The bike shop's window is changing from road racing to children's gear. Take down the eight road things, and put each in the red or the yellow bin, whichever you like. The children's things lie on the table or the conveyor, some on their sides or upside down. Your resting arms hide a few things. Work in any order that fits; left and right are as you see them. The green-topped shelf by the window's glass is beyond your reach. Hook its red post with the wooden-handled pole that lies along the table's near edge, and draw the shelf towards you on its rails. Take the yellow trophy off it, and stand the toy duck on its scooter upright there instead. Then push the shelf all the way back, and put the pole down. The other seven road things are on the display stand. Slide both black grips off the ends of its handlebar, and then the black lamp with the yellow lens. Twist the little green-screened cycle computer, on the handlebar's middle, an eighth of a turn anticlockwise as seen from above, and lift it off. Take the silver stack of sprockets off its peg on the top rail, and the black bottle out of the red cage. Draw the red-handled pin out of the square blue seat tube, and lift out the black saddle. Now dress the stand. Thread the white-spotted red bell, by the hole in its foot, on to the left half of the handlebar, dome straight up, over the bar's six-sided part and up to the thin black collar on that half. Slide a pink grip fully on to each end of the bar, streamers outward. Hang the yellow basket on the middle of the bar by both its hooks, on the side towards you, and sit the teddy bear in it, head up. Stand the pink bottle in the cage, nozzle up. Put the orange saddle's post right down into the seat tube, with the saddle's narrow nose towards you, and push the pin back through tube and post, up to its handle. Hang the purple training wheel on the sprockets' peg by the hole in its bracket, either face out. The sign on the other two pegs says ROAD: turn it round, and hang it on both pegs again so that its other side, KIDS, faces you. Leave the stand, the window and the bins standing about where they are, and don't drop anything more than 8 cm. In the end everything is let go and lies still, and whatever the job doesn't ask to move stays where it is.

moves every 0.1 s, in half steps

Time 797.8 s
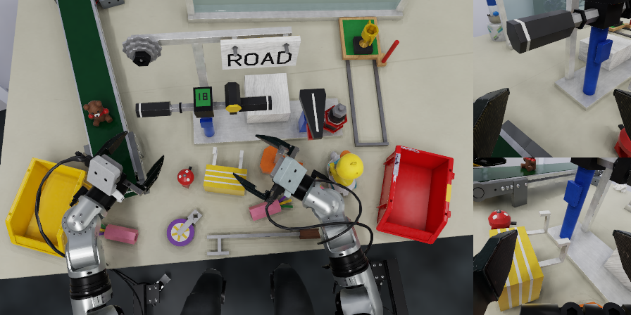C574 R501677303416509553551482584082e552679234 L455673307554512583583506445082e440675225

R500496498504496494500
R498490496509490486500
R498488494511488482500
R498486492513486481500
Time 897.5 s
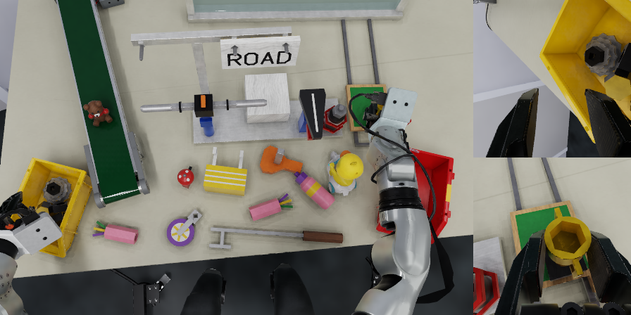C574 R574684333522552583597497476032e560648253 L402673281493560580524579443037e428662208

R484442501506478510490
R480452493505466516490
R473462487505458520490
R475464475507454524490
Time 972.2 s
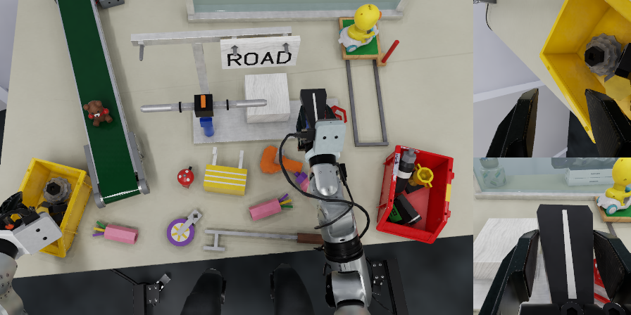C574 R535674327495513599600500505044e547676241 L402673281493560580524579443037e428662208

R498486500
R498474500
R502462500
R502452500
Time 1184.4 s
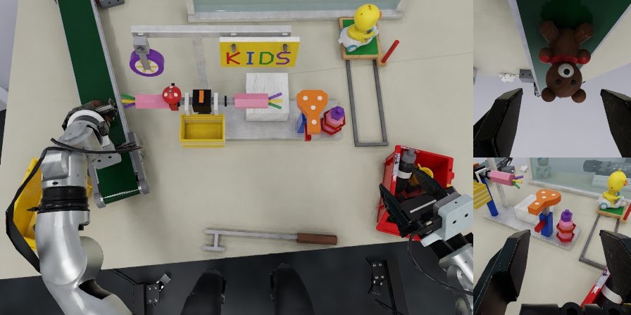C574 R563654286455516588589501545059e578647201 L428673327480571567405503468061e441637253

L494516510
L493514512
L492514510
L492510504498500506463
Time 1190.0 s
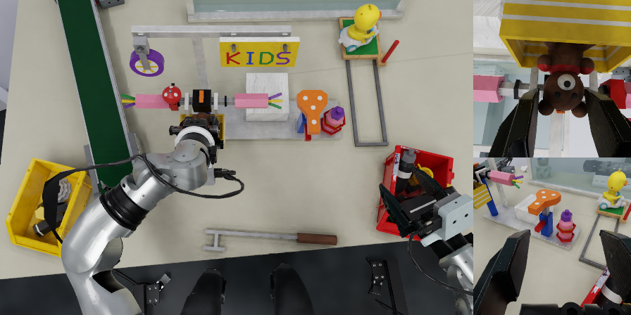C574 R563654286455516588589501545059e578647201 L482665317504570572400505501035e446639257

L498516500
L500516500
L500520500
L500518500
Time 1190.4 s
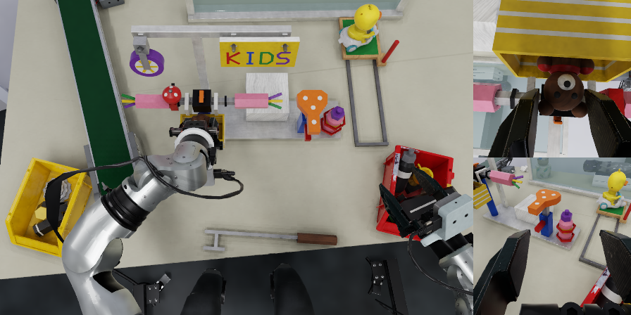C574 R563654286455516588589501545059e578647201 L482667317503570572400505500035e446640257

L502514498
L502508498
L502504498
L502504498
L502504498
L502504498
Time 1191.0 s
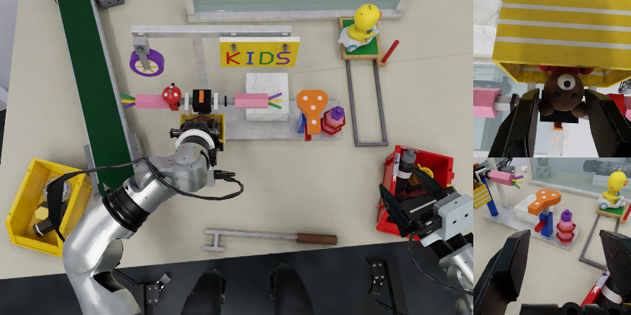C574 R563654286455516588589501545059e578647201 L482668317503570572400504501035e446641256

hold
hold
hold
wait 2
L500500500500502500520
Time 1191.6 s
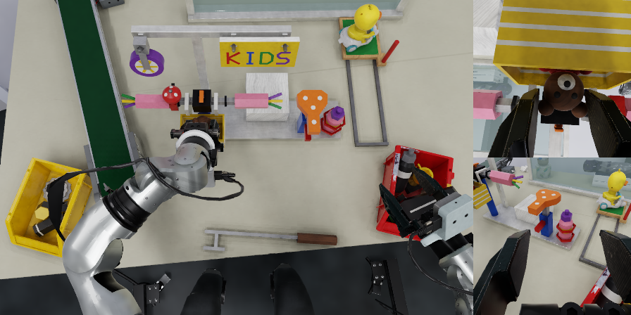C574 R563654286455516588589501545059e578647201 L482668317504570572400504501038e446641256

L500500500500500500520
L498500500502500500514
hold
hold
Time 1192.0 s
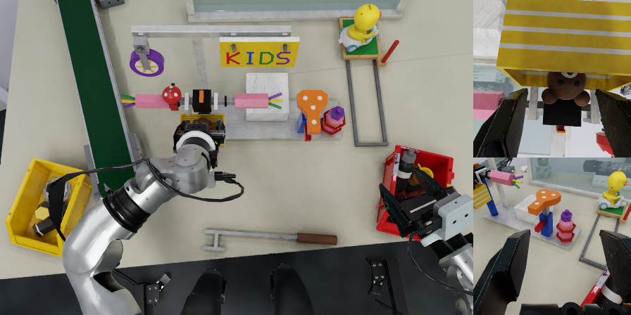C574 R563654286455516588589501545059e578647201 L482669317504569572400504502053e445641256

L498498502
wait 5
L499486486
L497472470
L500460458498500494500
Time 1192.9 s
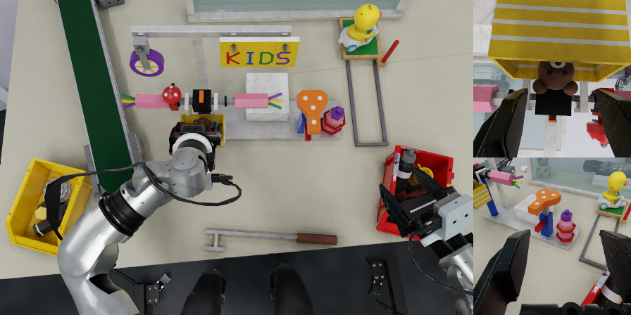C574 R563654286455516588589501545059e578647201 L481666315502569573400503500053e443641255

L504458452497500488500
L500466464497496474500
L493478478496492462500
L491488486494488454500
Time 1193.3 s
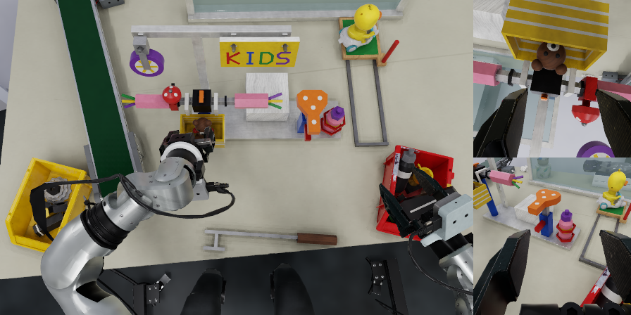C574 R563654286455516588589501545059e578647201 L478661310508569572402517494053e438640251

L488488489494486450500
L484488489494486450500
L484490489494486452500
L483492487494484452500
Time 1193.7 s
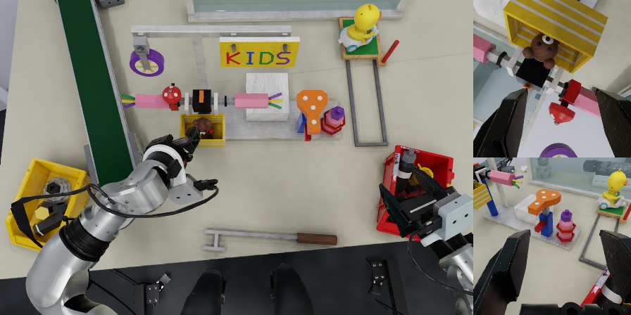C574 R563654286455516588589501545059e578647201 L474661308519568571411543483053e433642245

L479494487494482452500
L473494487494480450500
L469496487494478448500
L459498486497472442500
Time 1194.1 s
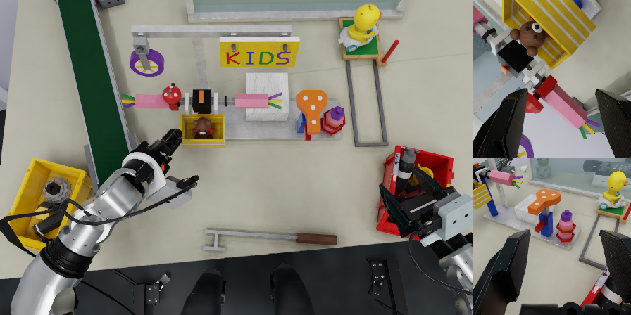C574 R563654286455516588589501545059e578647201 L467662306527565571430564468053e428644237

L449500486499466440500
L440498493509458440500
L434494499519454443500
L424490505530450449500
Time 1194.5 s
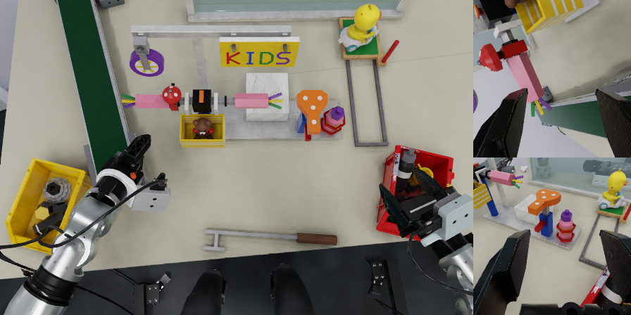C574 R563654286455516588589501545059e578647201 L455666304527553581466583457053e424646225

L416486506538450458500e494532446
L414480504546450468500e500542452
L412474500549452476500
L424472493543460488500
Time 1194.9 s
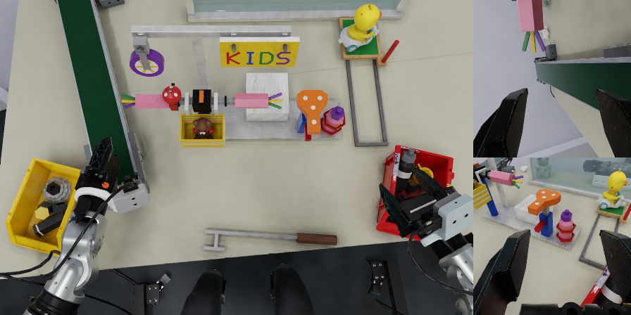C574 R563654286455516588589501545059e578647201 L440666304508529595496596472053e424652217

L438480489534468492500
L466484492522482497500
L486490495510492498500
L500494498
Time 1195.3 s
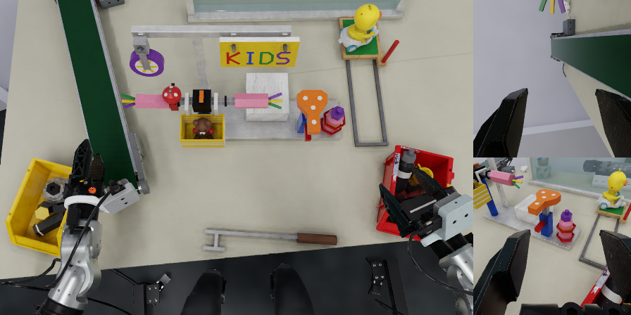C574 R563654286455516588589501545059e578647201 L433663303497517599501599483053e425655214

L502500496
L504502496
L504502496
L504498498
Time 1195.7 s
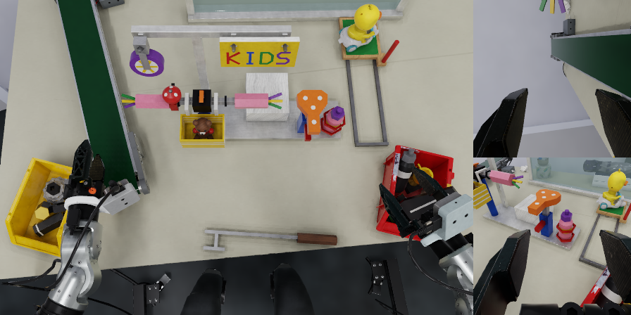C574 R563654286455516588589501545059e578647201 L433663303497517598501599483053e425655214

hold
hold
hold
hold
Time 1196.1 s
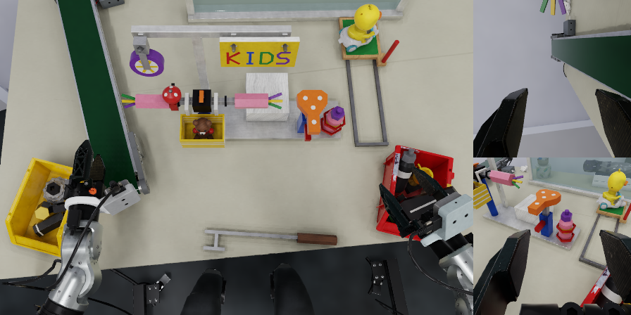C574 R563654286455516588589501545059e578647201 L434663303497517599501599483053e425655214

hold
hold
hold
hold
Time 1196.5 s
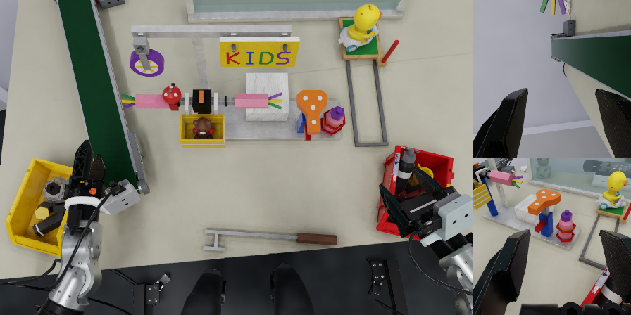C574 R563654286455516588589501545059e578647201 L434663303497517599501599483053e425655214

hold
hold
hold
hold
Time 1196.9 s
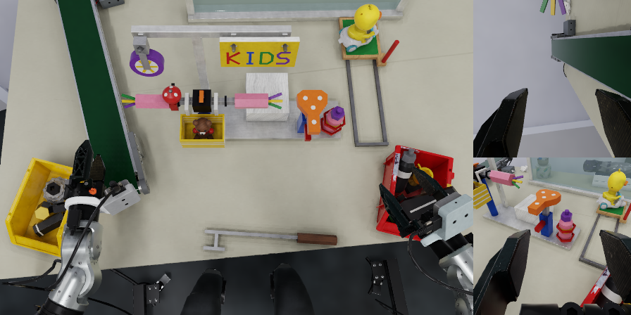C574 R563654286455516588589501545059e578647201 L434663303497517599501599483053e425655214

hold
hold
hold
hold
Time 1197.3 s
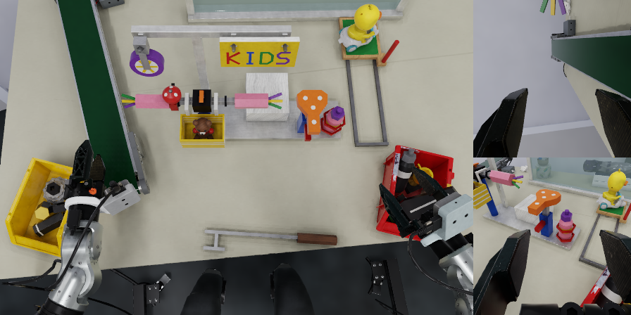C574 R563654286455516588589501545059e578647201 L434663303497517599501599483053e425655214

done
